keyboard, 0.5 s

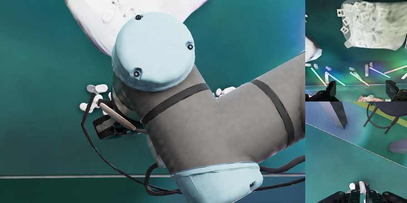R 43 756 172, 1 100 0, -91 0 -41, 11. L -320 372 276, 0 88 47, -100 0 -1, 87. Camera 790, 8 96 27, 100 -9 0

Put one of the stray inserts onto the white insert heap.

R> a8 f3 s1 q4 x11
